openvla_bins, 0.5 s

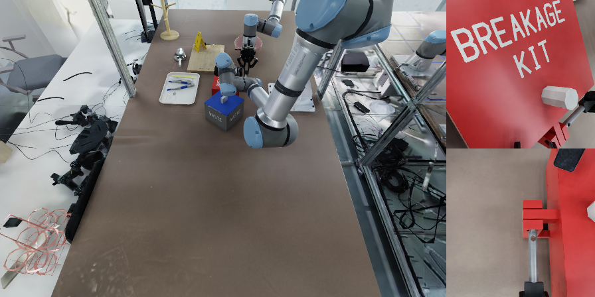R 150 -498 1509, -3 78 63, -99 -9 8, 20. L 93 -394 1402, 31 8 95, 44 -90 -7, 29. Camera 1005, 0 -58 -81

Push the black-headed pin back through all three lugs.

128 132 125 128 128 128 0 128 128 128 128 128 128 87
